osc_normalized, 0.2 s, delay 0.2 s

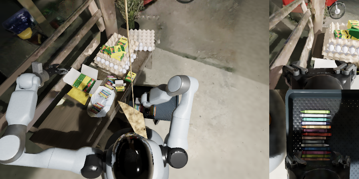R 378 -152 -65, 3 -9 -100, 97 -24 5, 87. L 655 439 321, 74 -33 -58, -40 -92 2, 102. Camera 6 -18 1156, 43 -3 -90, -10 -99 -2

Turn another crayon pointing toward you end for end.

[0.001, 0.003, 0.000, 0.006, 0.000, -0.006, -0.99, 0.000, 0.000, 0.000, 0.000, 0.000, 0.000, -1.00]
